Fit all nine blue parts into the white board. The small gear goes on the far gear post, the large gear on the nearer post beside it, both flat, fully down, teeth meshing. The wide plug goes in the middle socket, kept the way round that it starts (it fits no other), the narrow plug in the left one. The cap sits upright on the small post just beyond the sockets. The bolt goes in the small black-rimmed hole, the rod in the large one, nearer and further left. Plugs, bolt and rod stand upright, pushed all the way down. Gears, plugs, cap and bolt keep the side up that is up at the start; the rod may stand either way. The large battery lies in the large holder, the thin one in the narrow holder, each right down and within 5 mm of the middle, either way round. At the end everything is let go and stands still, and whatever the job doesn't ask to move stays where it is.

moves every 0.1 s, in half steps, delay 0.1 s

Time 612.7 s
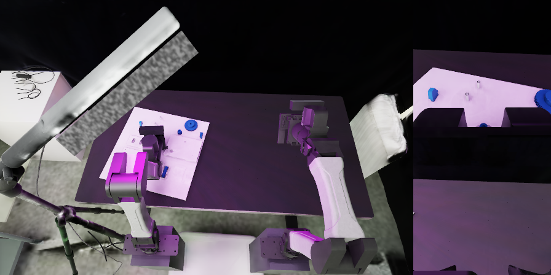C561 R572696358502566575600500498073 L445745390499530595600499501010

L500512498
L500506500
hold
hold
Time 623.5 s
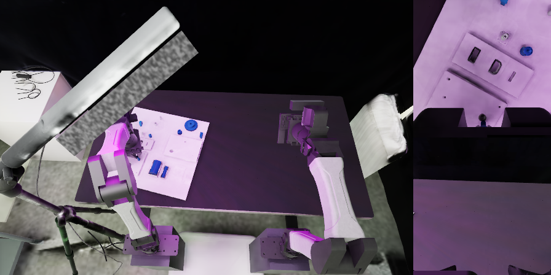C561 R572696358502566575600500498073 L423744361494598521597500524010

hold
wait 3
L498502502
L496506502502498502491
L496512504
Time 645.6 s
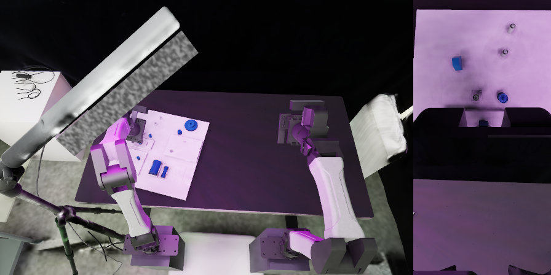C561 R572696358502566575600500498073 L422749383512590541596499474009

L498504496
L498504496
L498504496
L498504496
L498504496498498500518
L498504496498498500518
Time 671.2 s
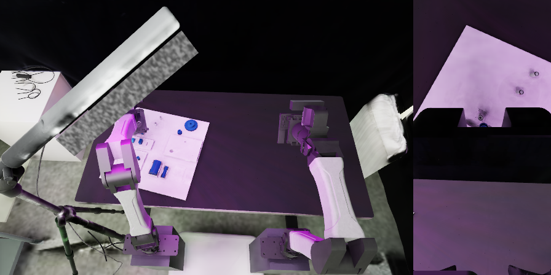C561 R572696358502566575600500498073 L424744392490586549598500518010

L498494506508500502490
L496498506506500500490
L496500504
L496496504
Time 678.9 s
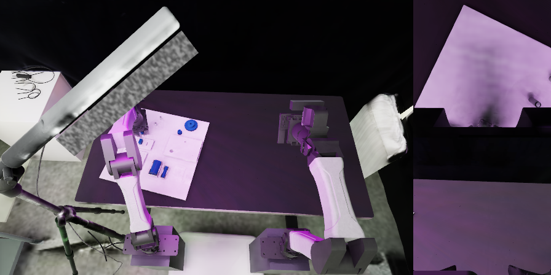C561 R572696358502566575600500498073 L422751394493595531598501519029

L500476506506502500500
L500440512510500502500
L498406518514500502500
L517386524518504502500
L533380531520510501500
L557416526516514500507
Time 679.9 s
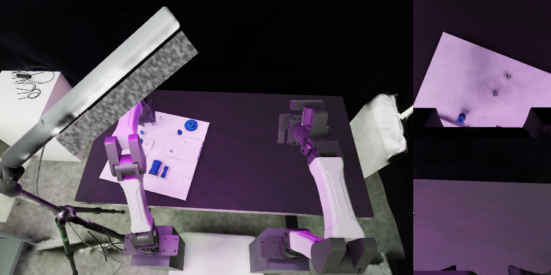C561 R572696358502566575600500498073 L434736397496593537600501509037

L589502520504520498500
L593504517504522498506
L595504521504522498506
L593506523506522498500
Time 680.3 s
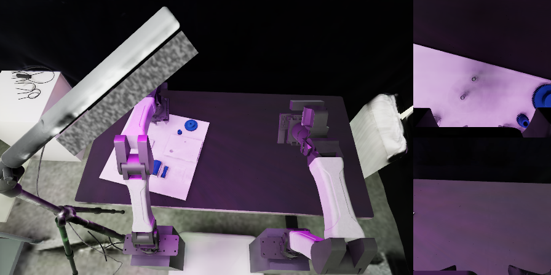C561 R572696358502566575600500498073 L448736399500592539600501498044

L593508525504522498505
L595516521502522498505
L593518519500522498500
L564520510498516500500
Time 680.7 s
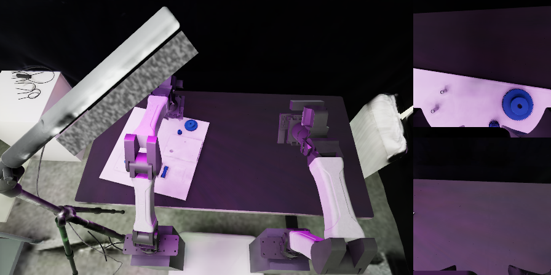C561 R572696358502566575600500498073 L463734403505590543599501487051

L554522510498514500500
L548524513500512500500
L548526513500512500500
L550526511498512500500
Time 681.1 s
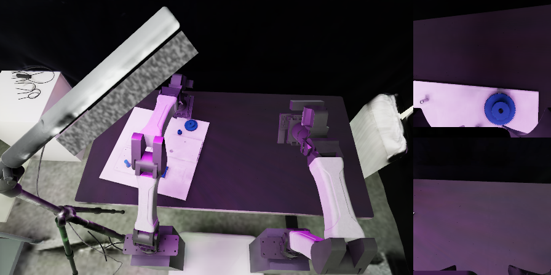C561 R572696358502566575600500498073 L471735404508590543598501481051

L538522511500510500500
L526526507498508500500
L516530504496506500500
L516536504
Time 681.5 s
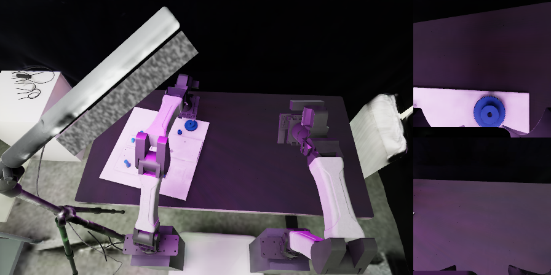C561 R572696358502566575600500498073 L476736404509590543597501478051

L518540503496504500500
L518542500494504502500
L520546493492504502500
L518544494492504502500
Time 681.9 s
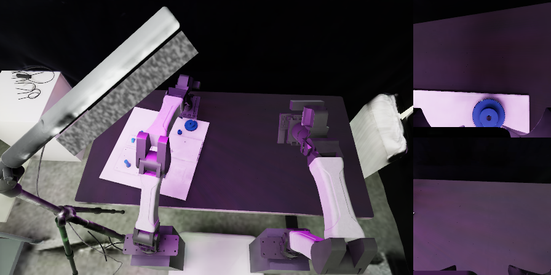C561 R572696358502566575600500498073 L476738405509589544597501477051

L514540496494504500500
L510536496494502500500
L510536494492502500500
L508536490492502502500
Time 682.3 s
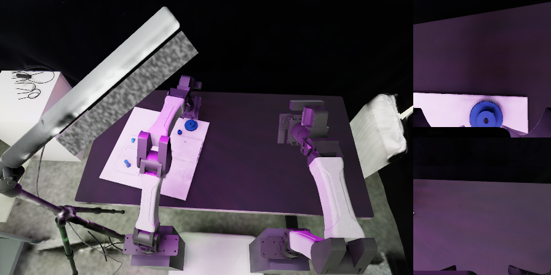C561 R572696358502566575600500498073 L478738405510589544597501476051

L508536490492502502500
L506532492492502502500
L506524494
L502512496
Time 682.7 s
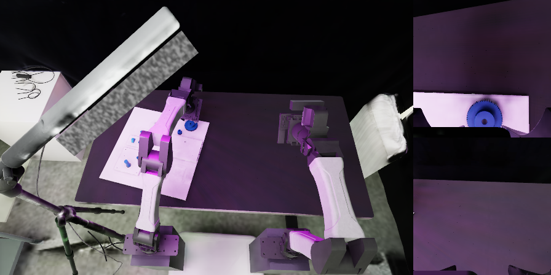C561 R572696358502566575600500498073 L478742405509591541597501476051

hold
L500496500
L500496500
L500496500
L500496500
L500496500
L500496500
L500496500
L500496500
L500496500
L502504502
L502512504
L502518504
L502522504500502498500
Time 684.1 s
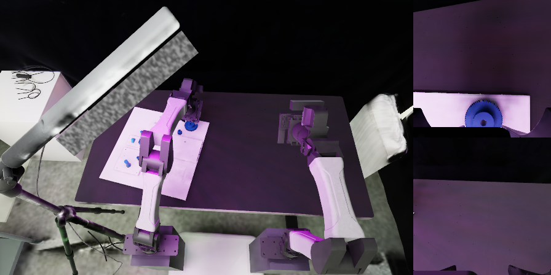C561 R572696358502566575600500498073 L478744404509591541597501476051

L502522502
L502524502
L502526504
L500528502
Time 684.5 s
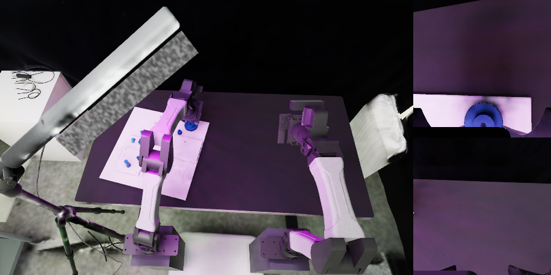C561 R572696358502566575600500498073 L479745405510590542597501476051

L500528500
L500526498
L500522500
L500520500
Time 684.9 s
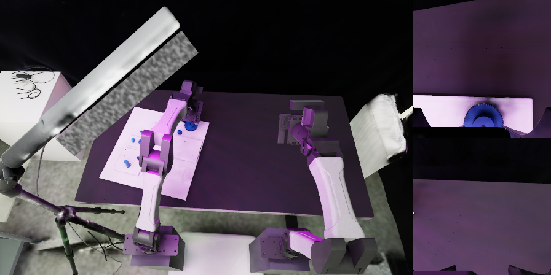C561 R572696358502566575600500498073 L479746405510590542597501476051

L500520500
L500518498
L500512500
hold
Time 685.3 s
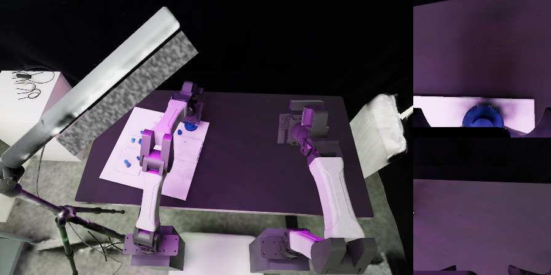C561 R572696358502566575600500498073 L479749405510591540597501475051

hold
hold
L498498502502500500461
L498498502502500502461
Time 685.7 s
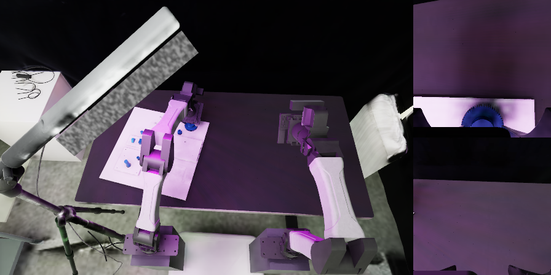C561 R572696358502566575600500498073 L479749405510591541597500475044

L498498500500500502475
L498498498500500502483
L498498498500498502483
L498498498500498502483
L498462504504500500490
L502428508508500498490
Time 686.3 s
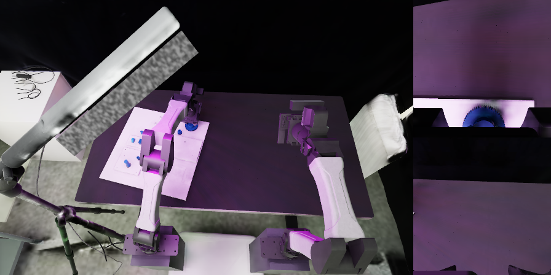C561 R572696358502566575600500498073 L479749405510591541597500475030

L486400510510496498490
L475376525518492498490
L449392527524486495490
L425414524528482495490
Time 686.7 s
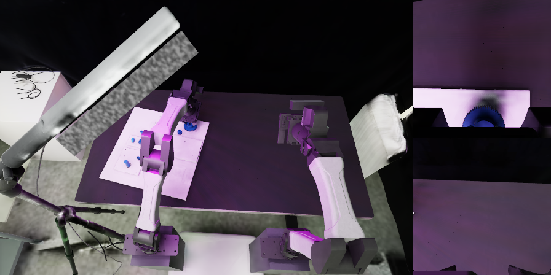C561 R572696358502566575600500498073 L478744403509592537597500475030

L408434515526478497490
L400452503520476497490
L406460503520478499490
L416460502520480499490
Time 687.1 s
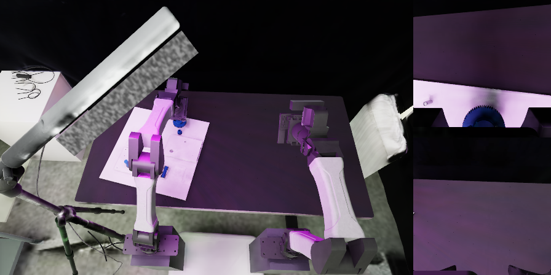C561 R572696358502566575600500498073 L464740405506588546599501485030

L414454504522478499490
L410448506524478497490
L414448506522480497490
L420452506522480497490
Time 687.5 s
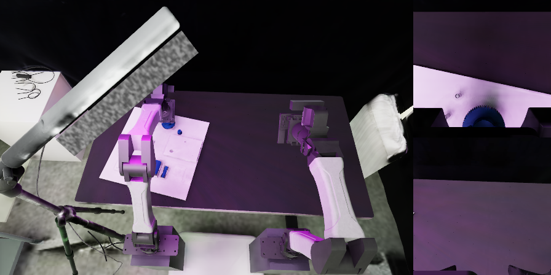C561 R572696358502566575600500498073 L451741404501585552600501496030

L436458506520484497490
L448460503518488500490
L462460505516490500490
L476464507514492500490
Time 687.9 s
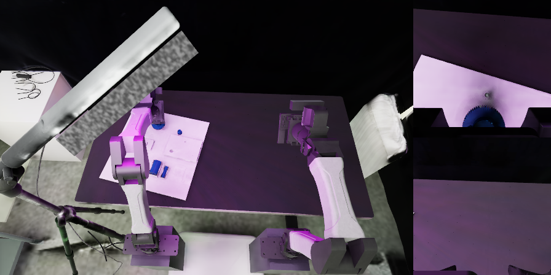C561 R572696358502566575600500498073 L440742404497583556600501504030

L486466506512496500490
L490470506510496500490
L490472508510496500490
L490474510510496500490
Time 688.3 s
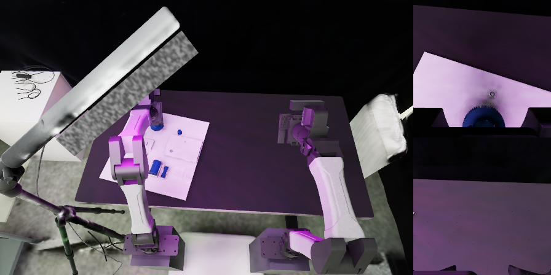C561 R572696358502566575600500498073 L439744404496583556600501505030

L490480508508496498490
L490486506508496498490
L490484506508496500490
L490484504506496500490
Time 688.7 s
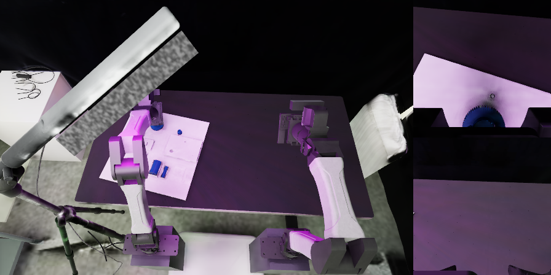C561 R572696358502566575600500498073 L439744404496582558600501505030

L490480504506496498490
L490480504506496498490
L490480504506496500490
L490480504506496498490
L490482504506496500490
L492482502
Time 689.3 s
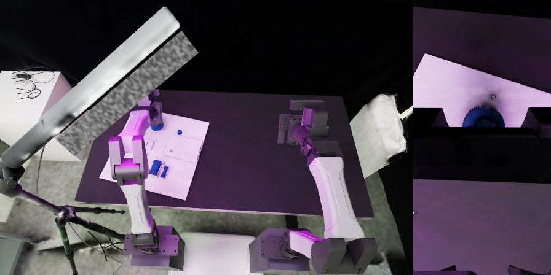C561 R572696358502566575600500498073 L438744404496581558600501505030

L498482502
L502482502
L502484504
L502488504
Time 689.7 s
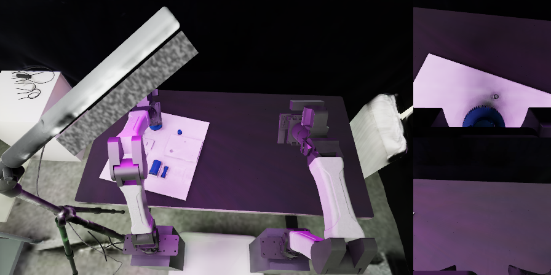C561 R572696358502566575600500498073 L438743404496581559600501506030

L502494502
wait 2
L498504504
L494508508
L494510508502500500490
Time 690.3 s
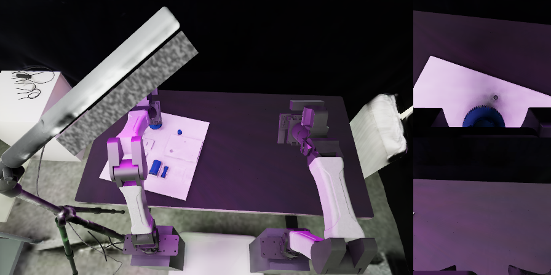C561 R572696358502566575600500498073 L438742405496580560600500506030

L494514506
L494522502
L494526496
L494530496
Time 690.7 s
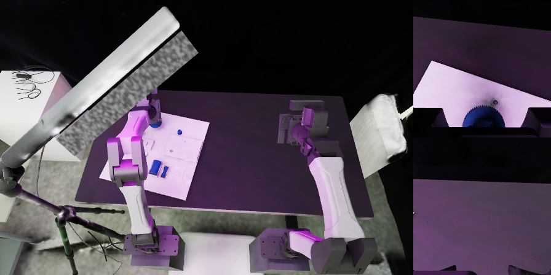C561 R572696358502566575600500498073 L437742406496578562600500507030

L494526496
L494522494
L496522494494500500490
L496522494494500500490
L496522494494500500490
L496522494494500500490
L496522494494500500490
L496522494494500500490
L496522494
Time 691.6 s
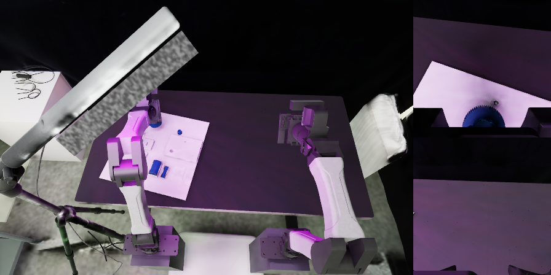C561 R572696358502566575600500498073 L437742407495578563600500507030

L498522494
L500520496
L500518496
L500510498
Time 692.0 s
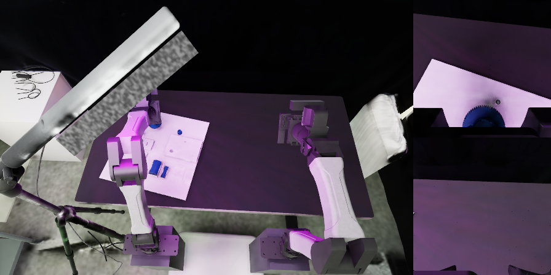C561 R572696358502566575600500498073 L437743406495579561600500507030

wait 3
L500502502
L502504504
L502506504
L502506506
L502506508
L502508510
L500510512494502500490
L500512512488502498490
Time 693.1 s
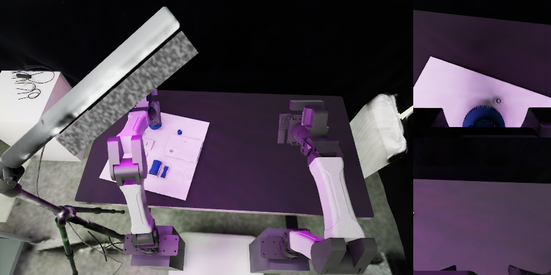C561 R572696358502566575600500498073 L437744406495580560600500507030

L502514512484502498490
L500516510482502498490
L500512508482502500490
L500508506484502500490
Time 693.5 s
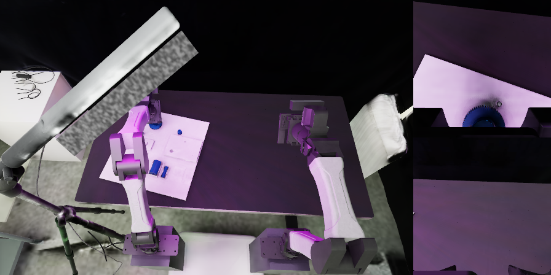C561 R572696358502566575600500498073 L437746407496585552600500507030

L500508506484500500490
L500506506484500500490
L500506506490502500490
L502506504
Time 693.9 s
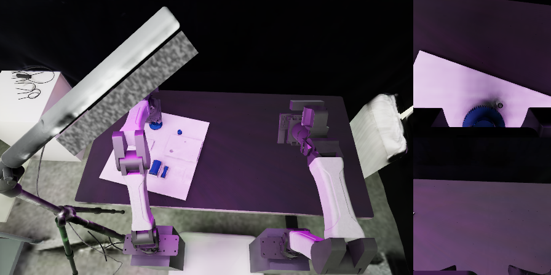C561 R572696358502566575600500498073 L437748407497590544600500507030

L502504504
L502502502
hold
hold
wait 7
